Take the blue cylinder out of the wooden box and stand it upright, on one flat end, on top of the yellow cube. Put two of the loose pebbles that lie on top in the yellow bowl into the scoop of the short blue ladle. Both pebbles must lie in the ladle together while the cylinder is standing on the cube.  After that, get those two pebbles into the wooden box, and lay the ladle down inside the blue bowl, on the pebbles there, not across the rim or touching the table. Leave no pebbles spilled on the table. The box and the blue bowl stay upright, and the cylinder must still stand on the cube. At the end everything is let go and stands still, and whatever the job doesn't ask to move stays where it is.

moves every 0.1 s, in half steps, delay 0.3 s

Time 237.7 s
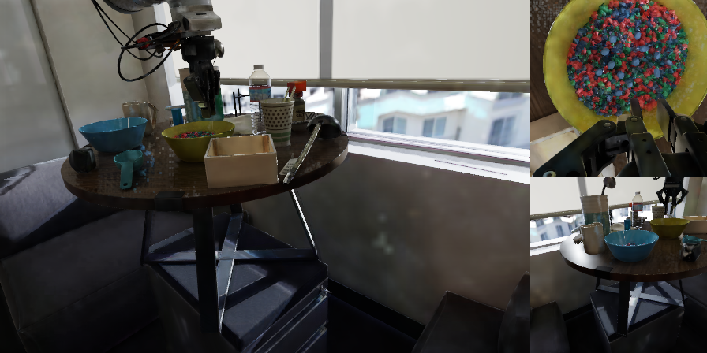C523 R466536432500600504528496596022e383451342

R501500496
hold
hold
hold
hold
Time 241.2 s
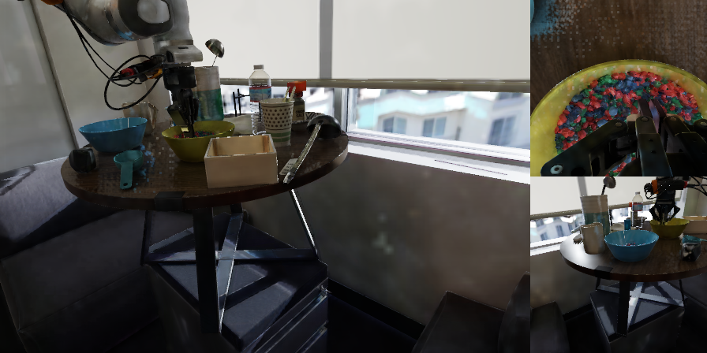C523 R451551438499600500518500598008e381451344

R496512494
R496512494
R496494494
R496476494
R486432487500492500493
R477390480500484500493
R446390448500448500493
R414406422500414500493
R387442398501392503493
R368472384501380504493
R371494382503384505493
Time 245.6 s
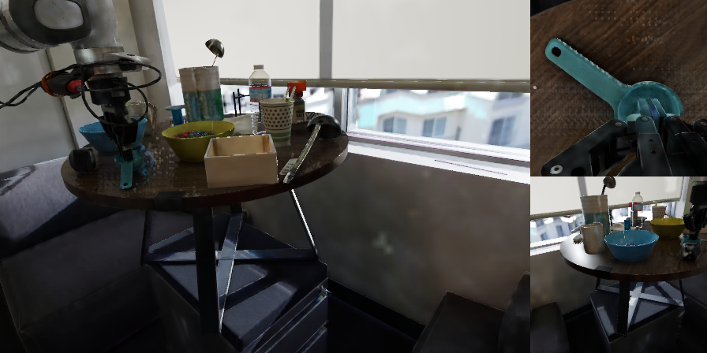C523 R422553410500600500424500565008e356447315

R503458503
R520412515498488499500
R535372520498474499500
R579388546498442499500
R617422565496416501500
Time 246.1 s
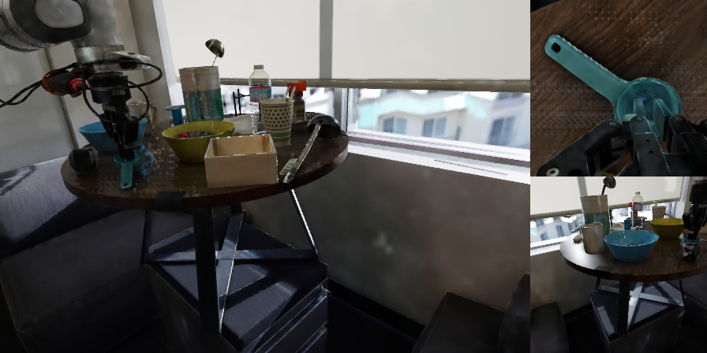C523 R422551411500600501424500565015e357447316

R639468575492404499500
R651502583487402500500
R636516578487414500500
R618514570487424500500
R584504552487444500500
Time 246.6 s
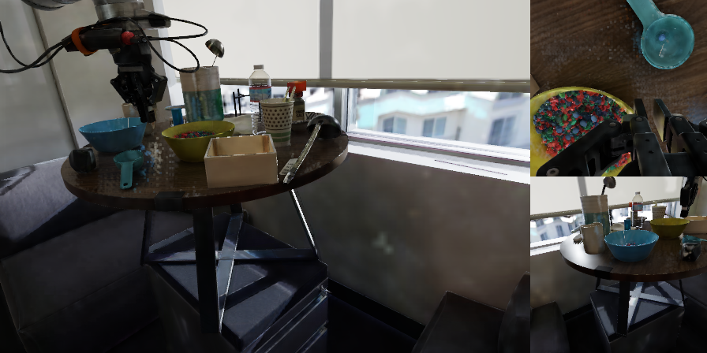C523 R434534419502600505406500534015e362446320

R558492534489460501500
R534486518492476499500
R520482505494488500500
R512482496494494500500
R508484490494496500500
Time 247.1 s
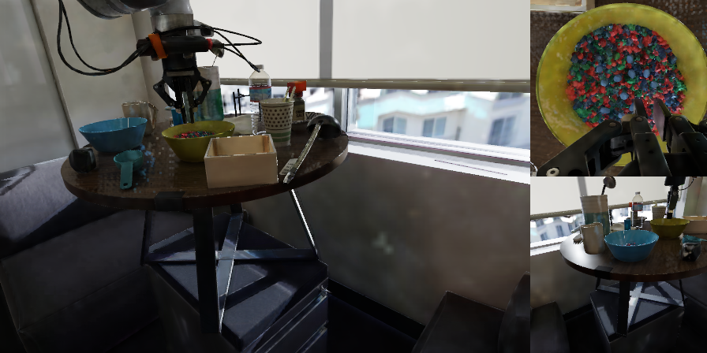C523 R454539432501600503401501488015e378449338

R508488490494498500500
R506490489494498500500
R507492492
R506494496
R504498499
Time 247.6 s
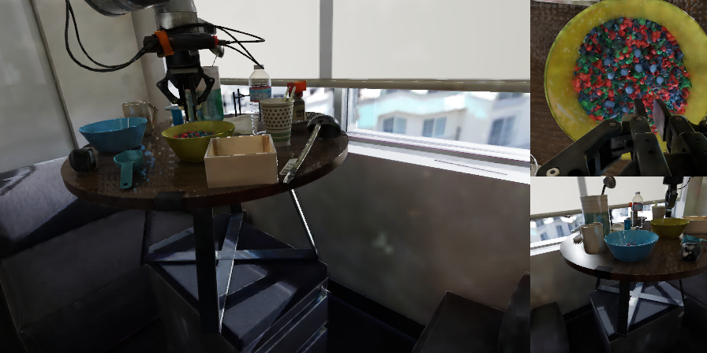C523 R455537433500600502401500484015e379450340

hold
hold
hold
hold
hold
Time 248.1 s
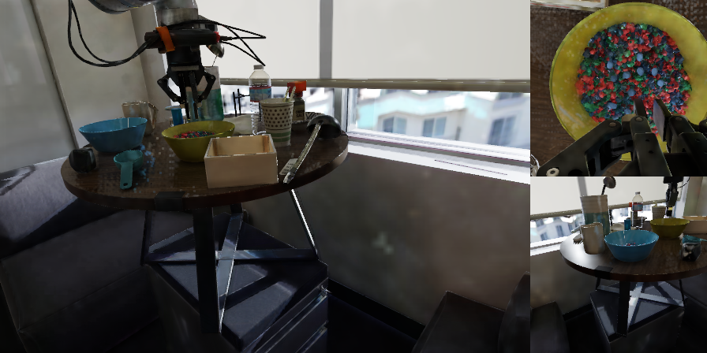C523 R456536432501600500401500483015e379450341

hold
R500506487500500500507
R503516478500500500507
R507534456500500500505
R507554435
R506562439
R502564450
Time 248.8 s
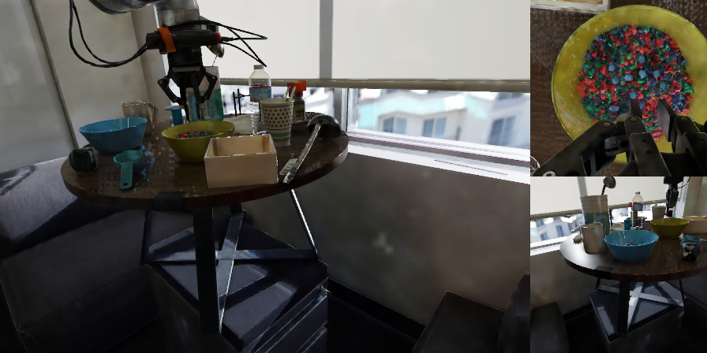C523 R456537431500600499401500484023e380450341

R496552469505500497500
R491542482506500496500
R491532490506500496500
R494526494506500496500
R494520494506500496500
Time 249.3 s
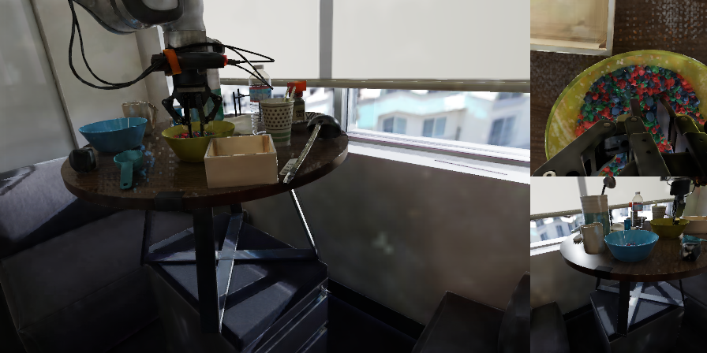C523 R458548423499600497401498484023e380450340

R496514494506500496500
R496512494505500497500
R494512494
R494512494
R494512494
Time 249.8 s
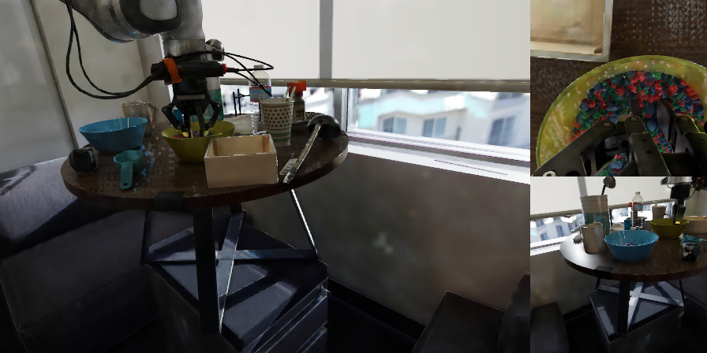C523 R458551423499600497401499484023e380450340

R494512494505500497478
R494512494505500497478
R494512494503500499480
R494512494502498501490
R494512494500498500495
R494512494499500502495
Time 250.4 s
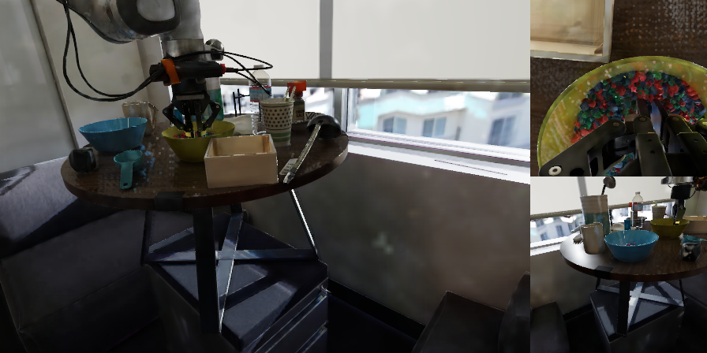C523 R458551423501600499401501484008e380449339

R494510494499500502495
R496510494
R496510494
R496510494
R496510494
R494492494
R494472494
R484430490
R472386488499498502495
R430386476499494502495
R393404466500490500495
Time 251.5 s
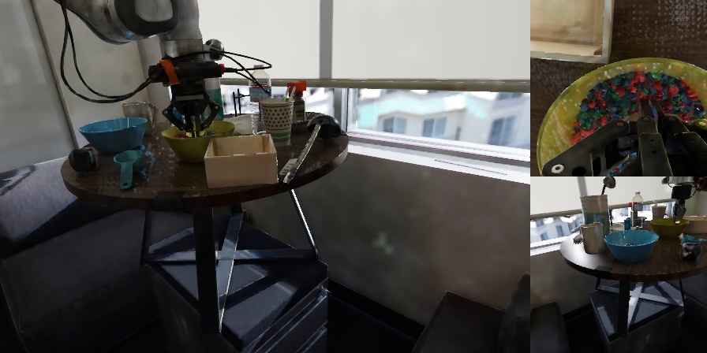C523 R458551422501600500401501484006e378449337

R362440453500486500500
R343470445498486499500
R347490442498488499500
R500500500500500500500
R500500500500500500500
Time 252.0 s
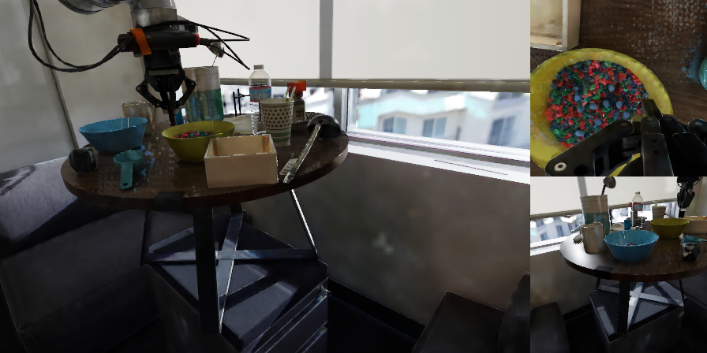C523 R447537420501600501402501479000e371447329

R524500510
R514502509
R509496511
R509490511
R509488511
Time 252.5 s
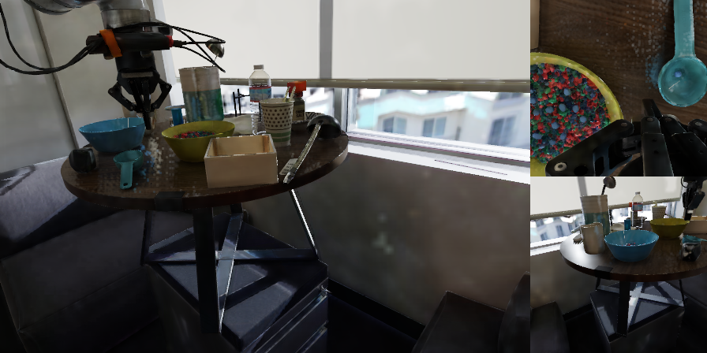C523 R435538415500600500403500475000e364446321

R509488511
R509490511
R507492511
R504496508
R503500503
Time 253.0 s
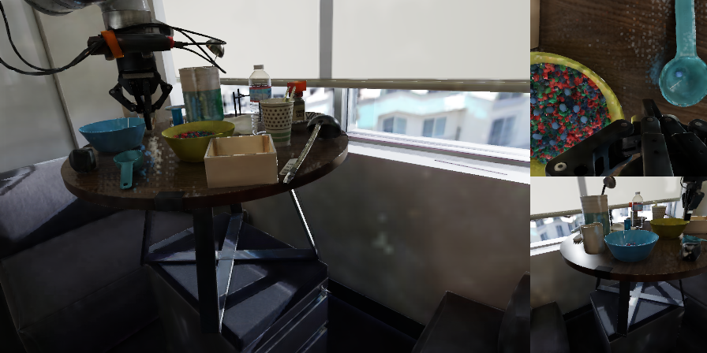C523 R435537416500600500403500475000e364446321

hold
hold
R497500497
R497498497
R497498497
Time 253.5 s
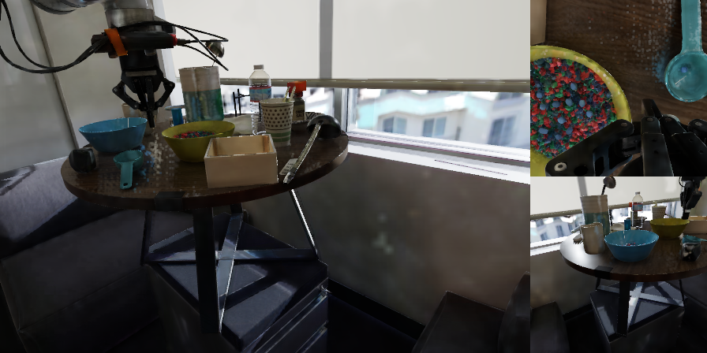C523 R436537417500600501403501475000e365446322

R497498497
R497498495
R511498506500498500522
R525498515500498500522
R558498541499494502520
R585502561497492501510
R605510576497490501500
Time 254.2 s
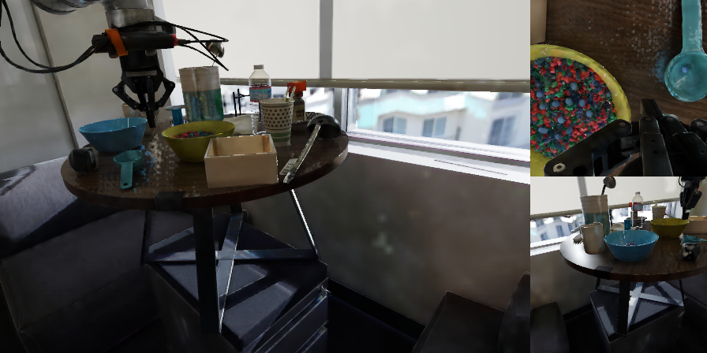C523 R437537417501600501403501474007e366446324

R615518585495490503500
R594544572495492503500
R572566556497494503500
R542572533
R525568521
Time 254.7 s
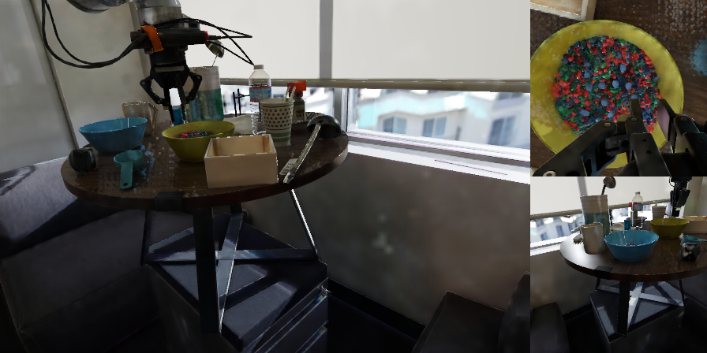C523 R451537427502600501405502469022e374448334

R514550515
R509538511
R506528508506500500500
R504524506506500500500
R503520503506500500500
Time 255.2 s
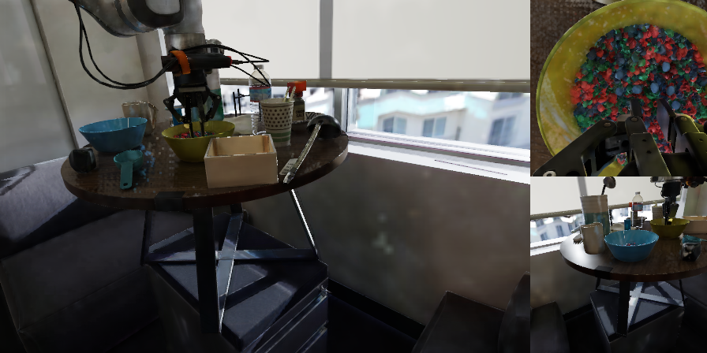C523 R457549432500600497406499467022e382451345

R503518503506502500500
R503514503506502500500
R501514503506502500500
R501514503506502500500
R501514503506502500500
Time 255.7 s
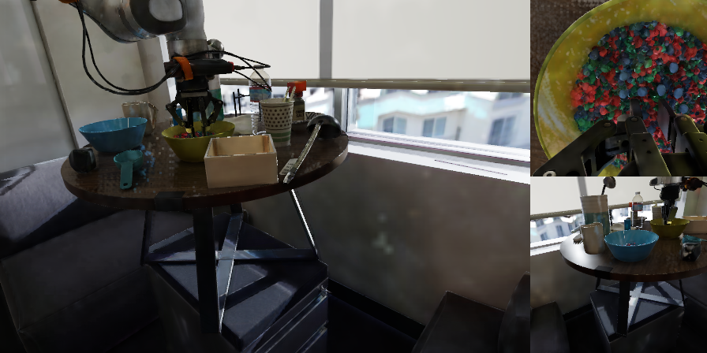C523 R457551432500600496406499466022e383452346

R501514503506502500478
R499514502506502500478
R498514499504502501480
R492514497503502503490
R492514497503500503492
R492512497503500503492
R492512497501500503492
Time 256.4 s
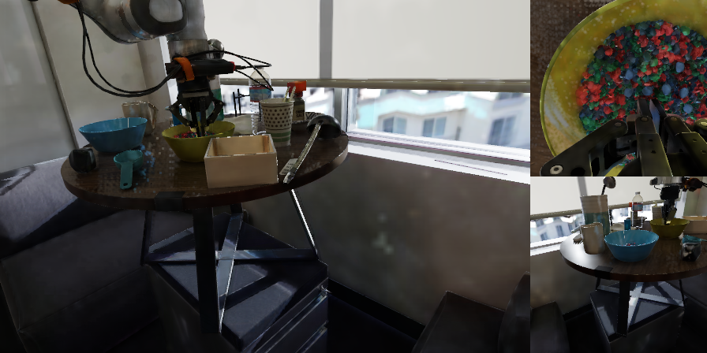C523 R459551433501600498406500467008e383452346

R492512497
R492512497
R492512497
R492512497
R492498497
R492482497
R491444497
R487406494
R456392474501502503492
R426392456
R393422436501504503492
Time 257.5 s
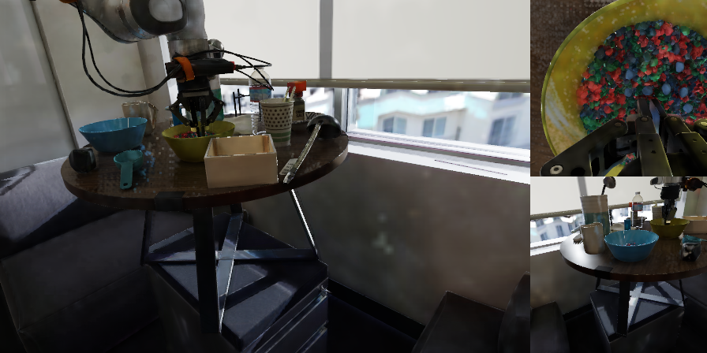C523 R459550433501600499406500467008e382452344

R368452422499508502492
R355476411499508502492
R349486404500508500492
R359494406501508498492
R370498411501508498492
